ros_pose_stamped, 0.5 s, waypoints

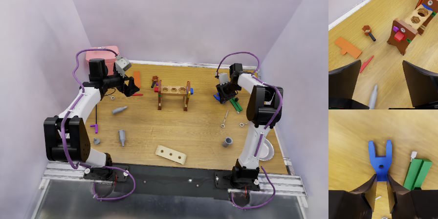R 454 -293 16, 30 17 -94, 48 -88 -1, 21. L 389 216 201, 63 -68 -38, -73 -68 1, 87. Camera -171 36 843, 54 2 -84, 6 -100 2
right_pose: {position: {x: 0.4538, y: -0.2925, z: 0.0165}, orientation: {x: -0.954, y: -0.242, z: -0.168, w: 0.047}}
right_gripper: {position: 0.0213}
left_pose: {position: {x: 0.3886, y: 0.2160, z: 0.2011}, orientation: {x: 0.763, y: -0.328, z: 0.510, w: 0.223}}
left_gripper: {position: 0.0868}

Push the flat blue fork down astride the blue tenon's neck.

right_pose: {position: {x: 0.4496, y: -0.2805, z: 0.0613}, orientation: {x: -0.963, y: -0.201, z: -0.160, w: 0.080}}
right_gripper: {position: 0.0000}
left_pose: {position: {x: 0.3886, y: 0.2161, z: 0.2011}, orientation: {x: 0.763, y: -0.328, z: 0.511, w: 0.223}}
